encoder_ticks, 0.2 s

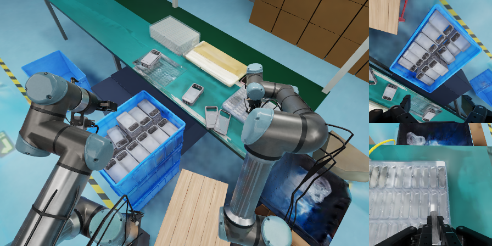R joints 80 -58 86 -107 -107 -56, 621 -362 75, -23 -25 -94, -73 68 0, 13. L joints 71 -127 112 -103 -82 -16, 373 356 420, 48 -2 -88, 2 100 -1, 88. Camera -82 48 1039, 55 0 -84, 3 -100 3
2954,1386,3024,835,834,1414,13,2859,606,3319,877,1111,1870,88

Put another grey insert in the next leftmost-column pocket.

2974,1411,2983,857,838,1434,12,2859,606,3319,877,1111,1870,88
